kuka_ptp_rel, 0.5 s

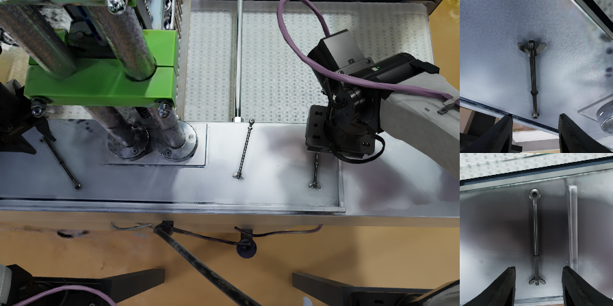R joints 26 101 66 -53 0 33, 280 -168 68, 2 0 -100, -12 -99 -1, 35. L joints 12 111 74 -71 9 -25, 270 337 61, -27 -22 -94, 62 -78 0, 34. Camera 89 -4 696, 26 1 -97, 3 -100 0

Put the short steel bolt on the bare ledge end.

R: PTP_REL {A1 0.05, A2 1.13, A3 -1.04, A4 2.04, A5 -0.17, A6 0.05}
R: GRIP(33.8)
L: PTP_REL {A1 0.03, A2 0.00, A3 0.03, A4 -0.14, A5 0.01, A6 -0.08}
L: GRIP(33.6)
